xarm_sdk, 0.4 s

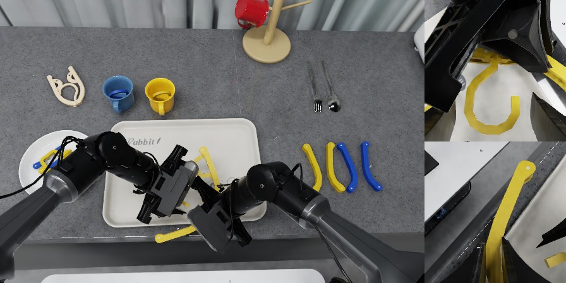R 166 -38 59, -13 51 -85, 72 63 28, 12. L 224 -6 82, -8 -60 -79, -83 48 -28, 66. Camera 12 -16 745, 45 -7 -89, -5 -100 6
right.set_servo_cartesian([166.2, -38.5, 59.4, 162.0, -26.8, 139.7])
right.set_gripper_position(104)
left.set_servo_cartesian([223.5, -6.0, 82.2, -160.3, -32.6, -131.1])
left.set_gripper_position(566)

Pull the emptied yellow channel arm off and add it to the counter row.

right.set_gripper_position(0)
left.set_servo_cartesian([225.0, -11.8, 78.2, -161.0, -32.9, -131.5])
left.set_gripper_position(575)
